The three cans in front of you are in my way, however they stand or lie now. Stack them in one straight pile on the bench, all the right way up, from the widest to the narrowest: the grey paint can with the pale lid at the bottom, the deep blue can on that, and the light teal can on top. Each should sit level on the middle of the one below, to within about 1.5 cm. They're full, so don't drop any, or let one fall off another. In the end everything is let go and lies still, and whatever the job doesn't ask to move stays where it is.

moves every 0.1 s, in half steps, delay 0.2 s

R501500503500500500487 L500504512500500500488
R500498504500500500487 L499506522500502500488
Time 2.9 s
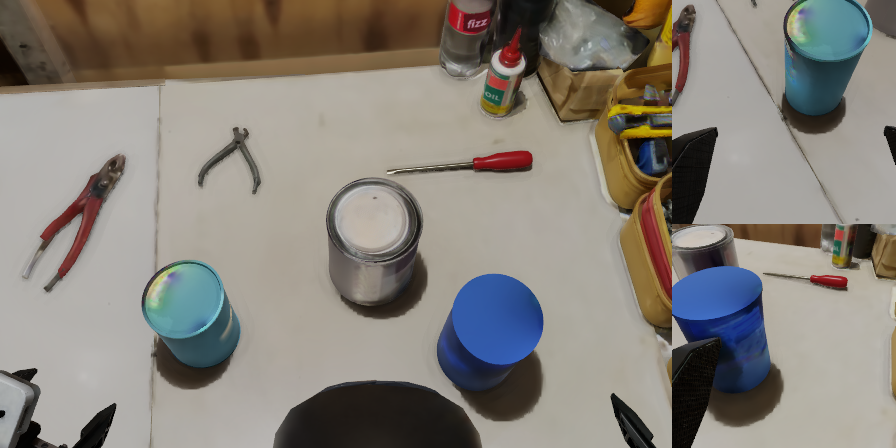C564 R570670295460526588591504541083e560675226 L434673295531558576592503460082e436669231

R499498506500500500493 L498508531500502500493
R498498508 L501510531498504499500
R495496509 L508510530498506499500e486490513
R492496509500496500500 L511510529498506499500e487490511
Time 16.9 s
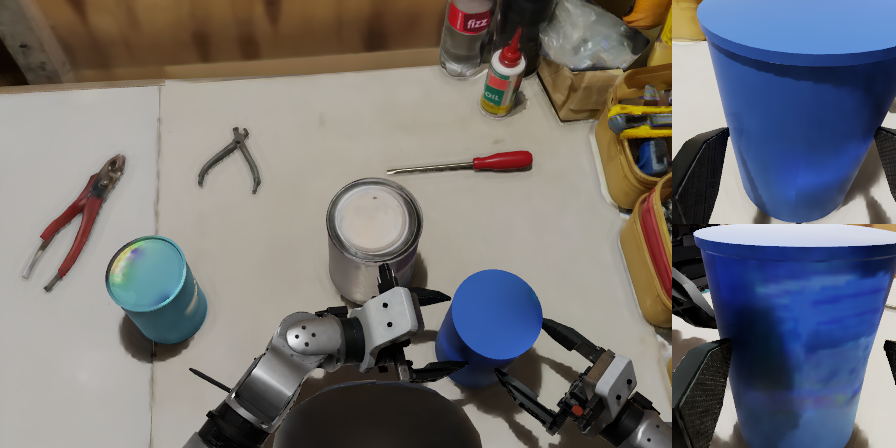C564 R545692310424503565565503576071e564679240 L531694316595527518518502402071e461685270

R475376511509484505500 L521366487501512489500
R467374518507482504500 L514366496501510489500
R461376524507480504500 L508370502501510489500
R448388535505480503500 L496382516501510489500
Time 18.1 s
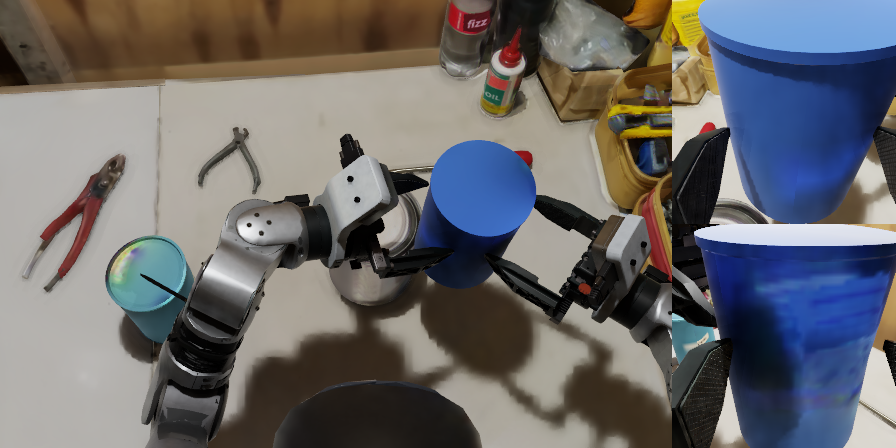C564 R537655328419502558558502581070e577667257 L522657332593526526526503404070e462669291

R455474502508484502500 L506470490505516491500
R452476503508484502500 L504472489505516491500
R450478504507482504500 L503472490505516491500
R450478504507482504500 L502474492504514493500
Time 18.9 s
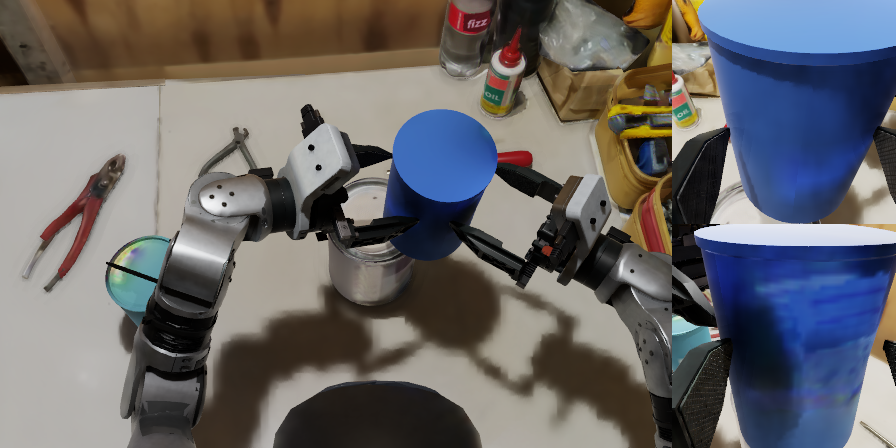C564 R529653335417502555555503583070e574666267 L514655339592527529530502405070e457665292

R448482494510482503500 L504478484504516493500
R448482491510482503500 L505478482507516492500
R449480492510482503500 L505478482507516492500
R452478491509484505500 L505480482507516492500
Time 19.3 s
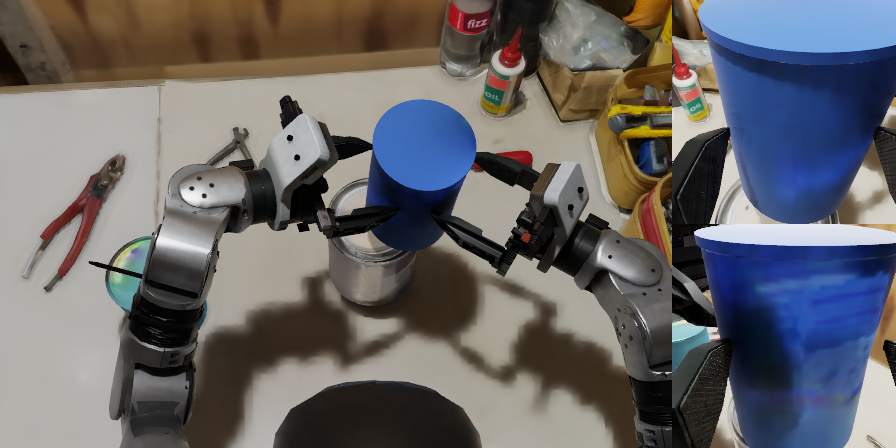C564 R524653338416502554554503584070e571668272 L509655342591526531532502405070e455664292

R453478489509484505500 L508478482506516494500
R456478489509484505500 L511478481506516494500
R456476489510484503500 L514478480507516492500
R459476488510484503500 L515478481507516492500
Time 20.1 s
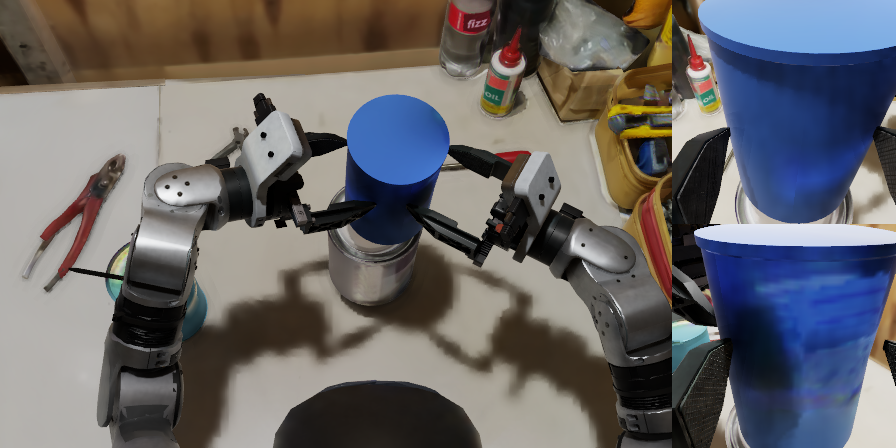C564 R518654340415503552552502585070e569668275 L503656344591526533533502406070e452664291

R464476486511486504500 L518476480507516492500
R463476484510486503500 L519476479507516492500
R465478485510486503500 L519478479507516492500
R465480485510486503500 L519482479507516492500
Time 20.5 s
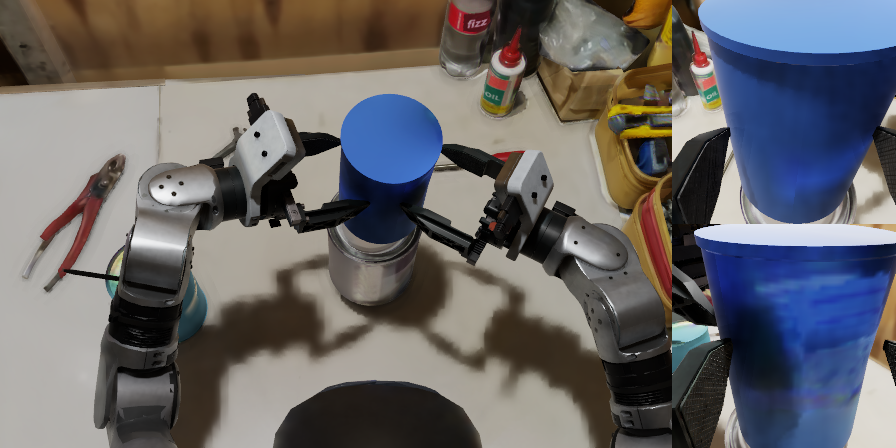C564 R517655341414502551551503586070e568668276 L502657344590527533534502406070e452664291

R465480485510486506500 L519482479507518492500
R465480485510486506500 L521482480507518492500
R466480483510486506500 L521482480507518492500
R466482483509486505500 L522482478507516492500
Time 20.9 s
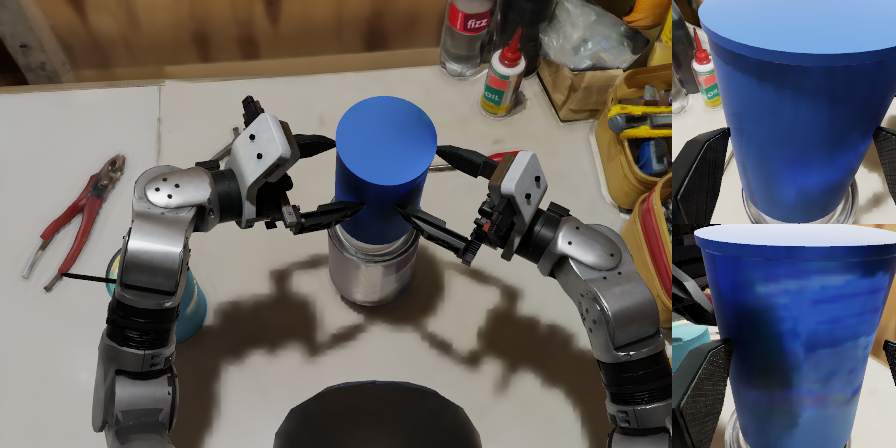C564 R516656341414503551551502586070e567669276 L501658344590526534534502406069e451665290

R466480483509486505500 L522482478506516494504
R469478482509486505500 L523478476506516494500
R470474483510486506500 L525476477506516494500
R470474483510486506500 L526476478507518492500
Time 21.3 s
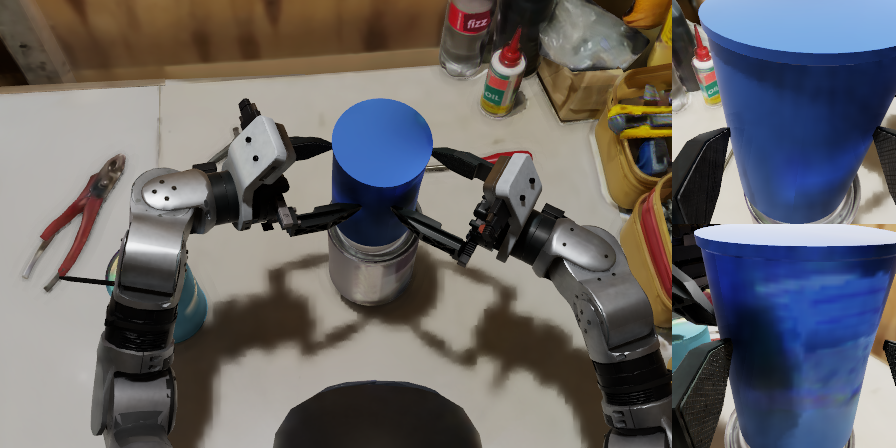C564 R515657341414503551551503586070e567669276 L500659345591526534534501406069e451665289

R470474483510486506500 L526476478507518492500
R470474483509486505500 L526476478507518492500
R471476481509486505500 L526476478506516494500
R471476481509486505500 L526476478506516494500
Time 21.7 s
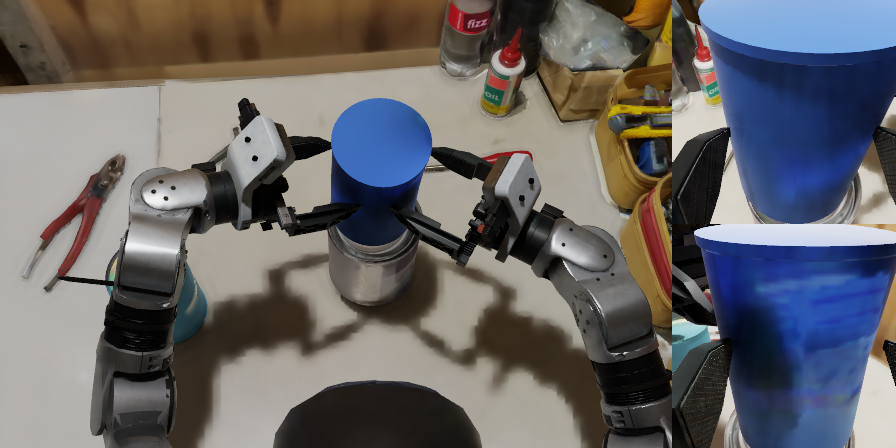C564 R515657341414503551551502586070e567669276 L500659345591526534534502406069e451665289

R471474481509486505500 L527476476506516494500
R471480479510486506500 L527480472506516494500
R471484474510486506500 L527484469507518495500
R472484473510486506500 L528486467507518495500
R472482473510486506500 L528484467508518493500
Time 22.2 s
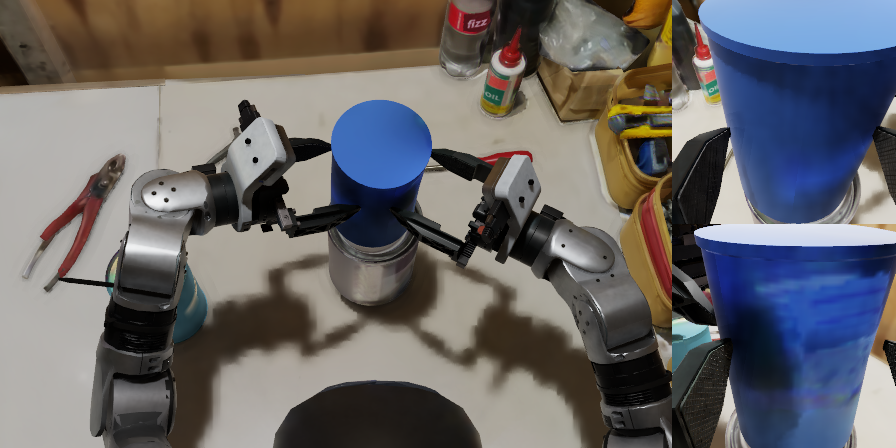C564 R515658341414502551551503586070e567670276 L500659344590527534535501406069e451666289

R472482473510486506500 L528482470508516493500
R470482476510486506500 L527480472508516493500
R471480479510486506500 L528480475508516493500
R471482479510486506500 L527480476507516492500
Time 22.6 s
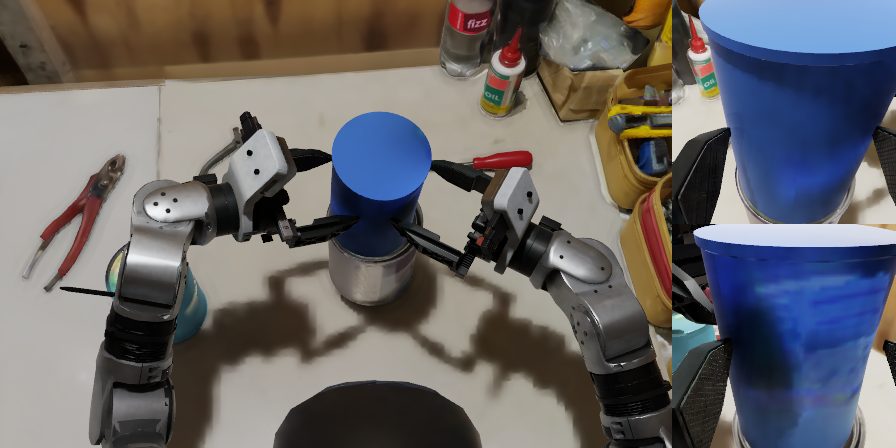C564 R515660339414502551551503586070e567671274 L500661343590527534534502406069e450667288

R471482481509486505500 L527482476506518494500
R471484481509486505500 L527484476506518494500
R471488481507486504500 L527488476506516494500
R474488481507488504500 L527488476504516493500
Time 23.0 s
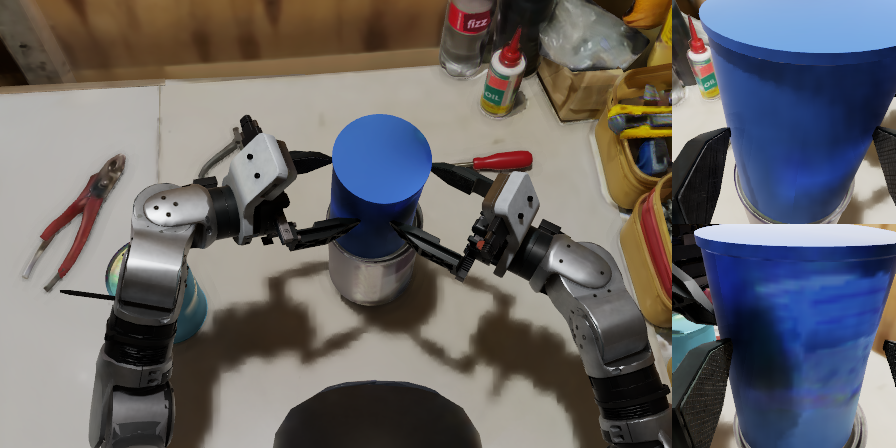C564 R515660339414501551551502586070e567671273 L500662342590527534534503406069e450668287

R473488482507488504500 L527488476504516493500
R473490482505488503500 L526490478501516494500
R473494482503488502500 L525492477500516496500
R473496482502486501500 L525494477500516496500
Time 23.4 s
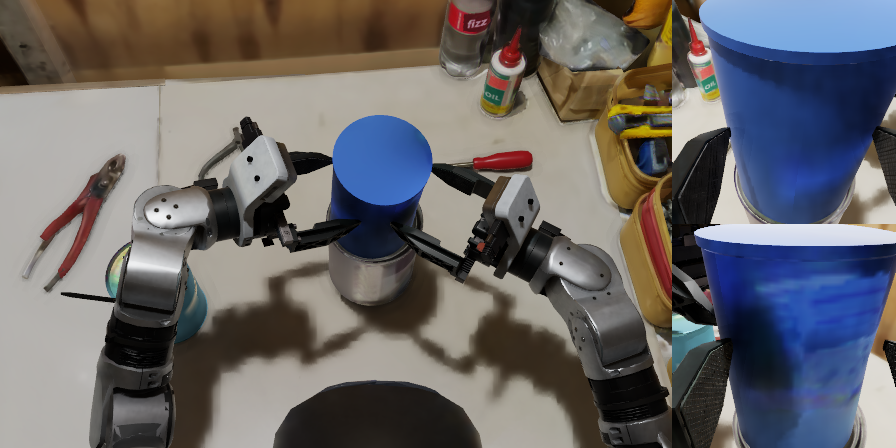C564 R515660338414500551551501586070e567672273 L500662342590526534534504406069e450668287

R473498482500488500500 L525496477498514496500
R473500482500486500500 L525496477498514496500
R473498482499486502500 L525496477498514496500
R470498483499486502500 L525496477499516495500
R470498483499486502500 L525496477500516496500
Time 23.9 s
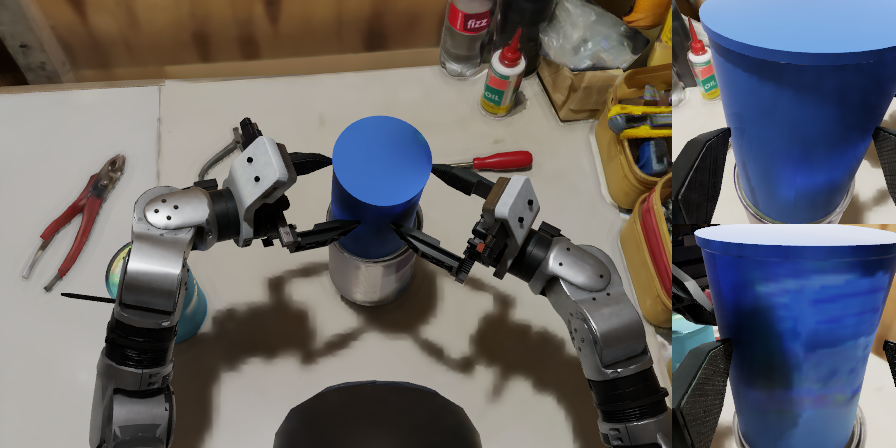C564 R515660338414500551551501586070e567672273 L500662342590526534534504406069e450668287

R470498483499486502500 L525496477500516496500
R473498482499486502500 L526494478498516496500
R473498482499486502500 L526494478498516496500
R472498484501486503500 L525496477498516496500
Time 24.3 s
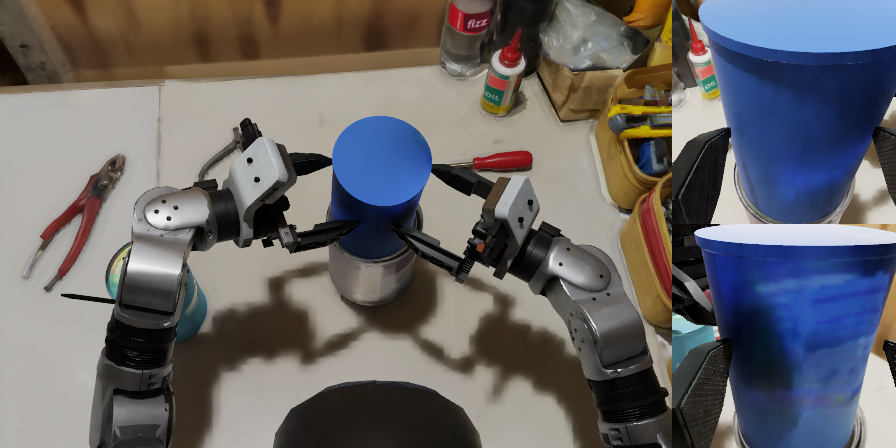C564 R515660338414500551551501586070e567672273 L500662342590526534534504406069e450669286

R470498483501486503500 L525496477499516495500
R481498489500492500514 L517496487499510497514
R493498496500496500513 L507498495500504500514
R502496501502500501508 L497500505500498500508
R504496505502502501500 L493498508500496500500
